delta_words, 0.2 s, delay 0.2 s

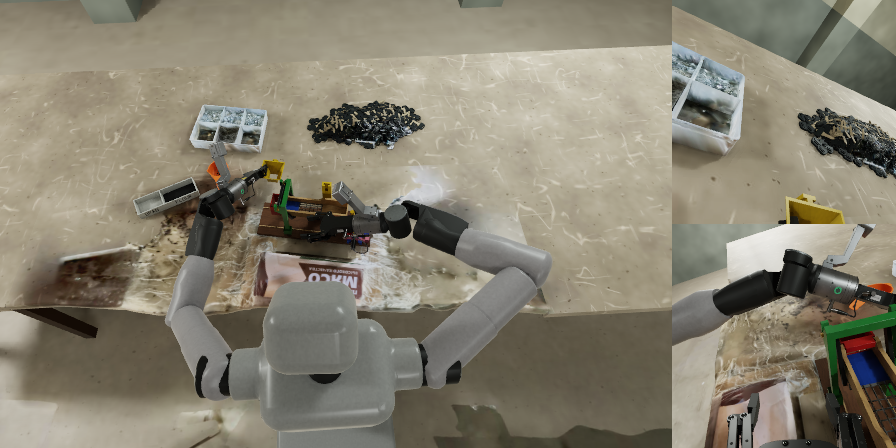R -88 975 522, -93 34 11, 20 25 95, 63. L -258 1075 807, 39 43 81, 85 -51 -13, 3. Camera 1145, -1 88 48, 100 1 0

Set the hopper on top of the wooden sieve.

R right 0 tipaway 0 open 1 L left 1 up 8 away 2 tipaway 0 close 3
